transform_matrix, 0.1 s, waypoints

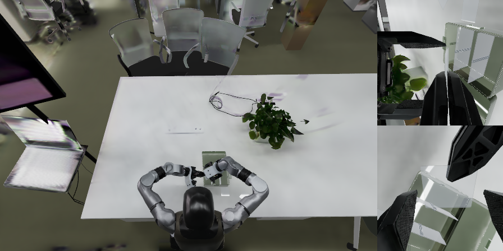R 265 -67 150, -1 50 -86, 86 45 25, 65. L 253 -41 152, 0 -86 -51, -1 51 -86, 0. Camera -89 29 1192, 55 1 -83, 0 -100 -2
right matrix: -0.515 0.857 -0.014 0.265 0.738 0.451 0.502 -0.067 0.436 0.248 -0.865 0.150; gripper: 0.065
left matrix: -1.000 -0.013 0.000 0.253 -0.007 0.512 -0.859 -0.041 0.011 -0.859 -0.512 0.152; gripper: 0.000

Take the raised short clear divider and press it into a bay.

right matrix: -0.504 0.863 -0.010 0.265 0.745 0.441 0.501 -0.067 0.437 0.245 -0.865 0.151; gripper: 0.066
left matrix: -1.000 -0.012 0.004 0.253 -0.010 0.513 -0.858 -0.041 0.009 -0.858 -0.513 0.151
